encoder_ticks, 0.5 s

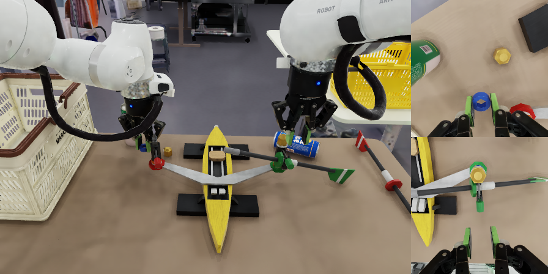R joints 10 -5 11 -118 1 114 17, 490 -208 195, -1 0 -100, 10 -100 0, 33. L joints -18 26 -2 -95 1 123 0, 633 174 61, 1 0 -100, -34 -94 -1, 27. Camera -93 -8 585, 83 1 -56, 2 -100 2
2162,1989,2178,701,2063,3343,2236,33,1840,2346,2024,963,2063,3448,2048,27

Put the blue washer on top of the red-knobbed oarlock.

2162,1989,2178,701,2063,3343,2236,32,1815,2262,2026,1000,2056,3323,1959,0
